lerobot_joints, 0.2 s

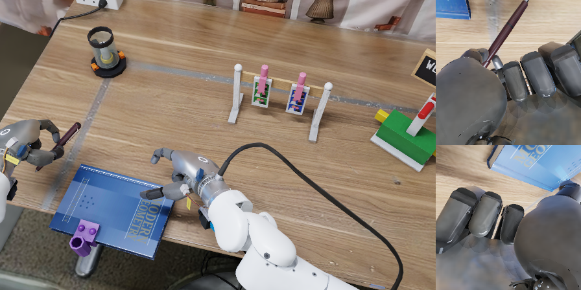R joints -36 -12 -70 -107 -24 -48 6, 396 271 90, -14 66 -74, -99 -2 16, 73, tips -54 -122 236, -53 -209 236, -11 -138 135, 9 -142 131, 21 -151 119. L joints 105 54 -26 -114 14 19 -1, 438 498 93, 30 -25 -92, 70 71 4, 10, tips -47 161 224, -47 179 225, -18 148 133, 0 151 127, 13 162 117. Camera 28 57 903, 51 11 -86, 20 -98 0
{"right_j1.pos": -36.0, "right_j2.pos": -12.2, "right_j3.pos": -69.7, "right_j4.pos": -107.0, "right_j5.pos": -24.4, "right_j6.pos": -47.6, "right_j7.pos": 6.1, "right_grip.pos": 77, "right_thumb_x.pos": -54.1, "right_thumb_y.pos": -122.1, "right_thumb_z.pos": 236.1, "right_index_x.pos": -52.5, "right_index_y.pos": -208.7, "right_index_z.pos": 235.8, "right_middle_x.pos": -11.4, "right_middle_y.pos": -138.5, "right_middle_z.pos": 135.3, "right_ring_x.pos": 9.3, "right_ring_y.pos": -141.5, "right_ring_z.pos": 131.1, "right_little_x.pos": 21.2, "right_little_y.pos": -150.9, "right_little_z.pos": 118.9, "left_j1.pos": 105.0, "left_j2.pos": 54.4, "left_j3.pos": -25.8, "left_j4.pos": -114.3, "left_j5.pos": 14.0, "left_j6.pos": 18.6, "left_j7.pos": -1.3, "left_grip.pos": 11, "left_thumb_x.pos": -47.1, "left_thumb_y.pos": 161.2, "left_thumb_z.pos": 224.2, "left_index_x.pos": -47.0, "left_index_y.pos": 179.2, "left_index_z.pos": 224.5, "left_middle_x.pos": -18.1, "left_middle_y.pos": 147.6, "left_middle_z.pos": 132.8, "left_ring_x.pos": -0.4, "left_ring_y.pos": 150.7, "left_ring_z.pos": 127.1, "left_little_x.pos": 13.2, "left_little_y.pos": 161.9, "left_little_z.pos": 117.2}

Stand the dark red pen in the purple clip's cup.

{"right_j1.pos": -36.0, "right_j2.pos": -12.2, "right_j3.pos": -69.7, "right_j4.pos": -107.0, "right_j5.pos": -24.4, "right_j6.pos": -47.6, "right_j7.pos": 6.1, "right_grip.pos": 78, "right_thumb_x.pos": -53.8, "right_thumb_y.pos": -122.8, "right_thumb_z.pos": 236.3, "right_index_x.pos": -52.2, "right_index_y.pos": -207.9, "right_index_z.pos": 235.9, "right_middle_x.pos": -11.3, "right_middle_y.pos": -138.3, "right_middle_z.pos": 135.5, "right_ring_x.pos": 9.3, "right_ring_y.pos": -141.5, "right_ring_z.pos": 131.1, "right_little_x.pos": 21.2, "right_little_y.pos": -150.9, "right_little_z.pos": 118.9, "left_j1.pos": 110.2, "left_j2.pos": 47.9, "left_j3.pos": -30.2, "left_j4.pos": -116.3, "left_j5.pos": 12.4, "left_j6.pos": 11.9, "left_j7.pos": 1.9, "left_grip.pos": 0, "left_thumb_x.pos": -47.1, "left_thumb_y.pos": 161.1, "left_thumb_z.pos": 224.2, "left_index_x.pos": -47.0, "left_index_y.pos": 179.1, "left_index_z.pos": 224.5, "left_middle_x.pos": -18.0, "left_middle_y.pos": 147.5, "left_middle_z.pos": 132.9, "left_ring_x.pos": -0.4, "left_ring_y.pos": 150.7, "left_ring_z.pos": 127.1, "left_little_x.pos": 13.1, "left_little_y.pos": 162.0, "left_little_z.pos": 117.1}
